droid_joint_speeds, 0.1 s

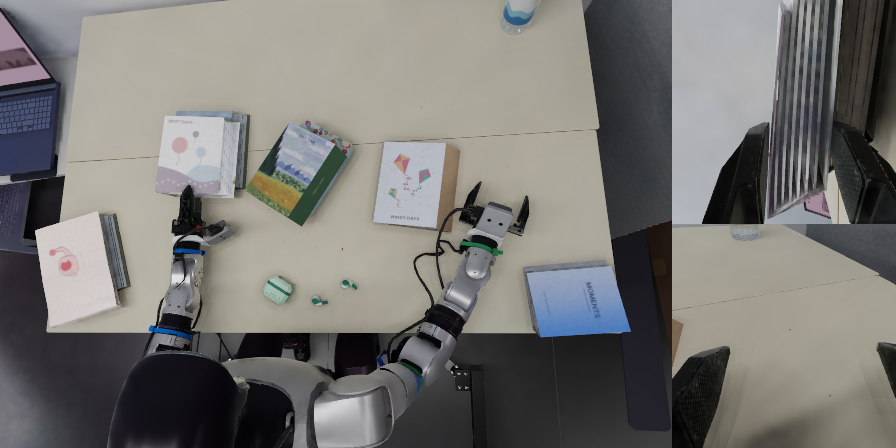R joints -17 -25 -27 35 15 -3 8, 349 -409 35, 89 -40 -21, -39 -92 5, 82. L joints -11 27 -11 13 69 7 11, 378 223 54, 100 1 -4, -4 14 -99, 31. Camera 134 -206 870, 19 14 -97, -1 -99 -15

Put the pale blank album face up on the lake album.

[0.00, 0.00, 0.00, 0.00, 0.00, 0.00, 0.00, 0.00, -0.09, -0.03, -0.04, 0.22, 0.01, -0.02, 0.12, 1.00]
